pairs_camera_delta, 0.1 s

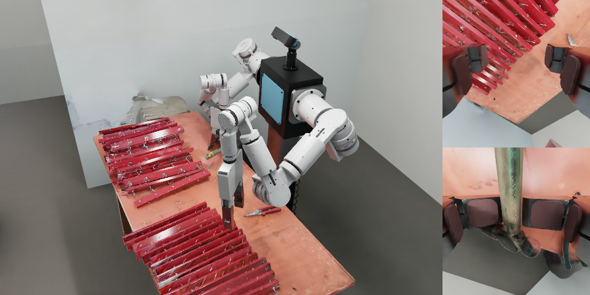R 15 37 2204, 0 83 56, -74 -38 56, 0. L 51 265 1550, 7 79 60, 38 -58 72, 102. Camera 1298, 0 -83 -56

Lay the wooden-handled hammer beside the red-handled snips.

R: position x=-1 y=-7 z=-6 rotation rx=-0.2 ry=+0.0 rz=+0.1 | L: rotation rx=+0.0 ry=+0.0 rz=+0.0
